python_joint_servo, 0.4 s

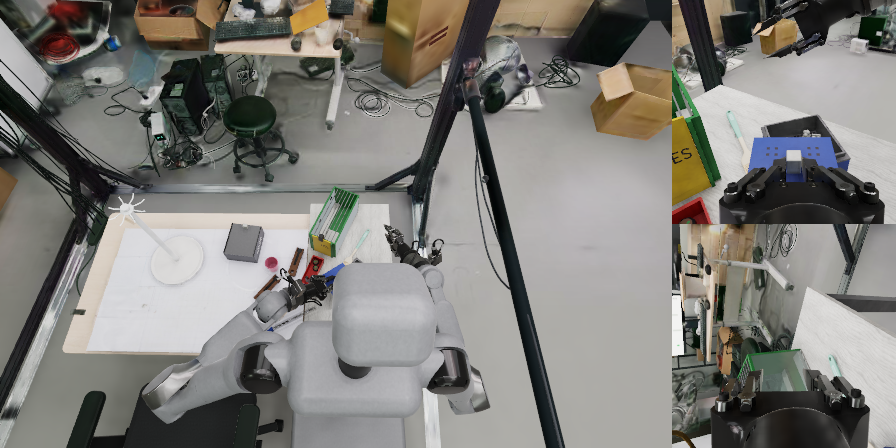R joints -70 67 25 124 115 -7 47, 507 -137 158, 82 36 -45, -41 -18 -89, 44. L joints 80 -36 -10 -131 -28 24 15, 332 38 107, 48 -71 -51, -84 -55 -3, 16. Camera -105 30 1365, 47 1 -88, 1 -100 -1
right.servo_j([-1.226, 1.174, 0.445, 2.166, 2.008, -0.121, 0.823])
right.gripper.move(0.044)
left.servo_j([1.404, -0.628, -0.167, -2.281, -0.486, 0.420, 0.255])
left.gripper.move(0.016)

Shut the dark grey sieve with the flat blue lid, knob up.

right.gripper.move(0.045)
left.servo_j([1.337, -0.907, 0.076, -2.284, -0.318, 0.533, -0.065])
left.gripper.move(0.000)
